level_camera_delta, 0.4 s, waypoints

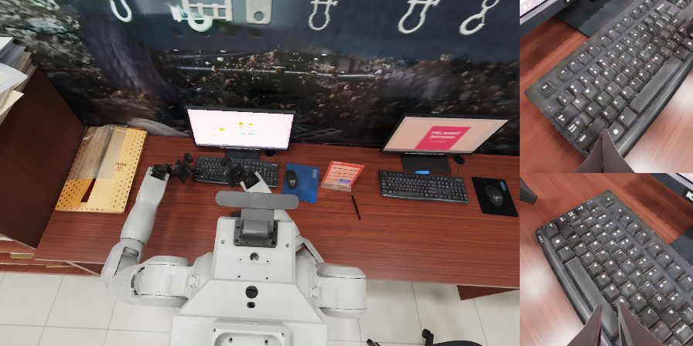R -142 1245 721, -59 63 51, 65 -1 76, 14. L -299 1243 735, 62 64 46, 59 1 -81, 0. Camera 1331, 2 86 50, 100 -2 0

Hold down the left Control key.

R410509551495477496486 L494522510499500500500
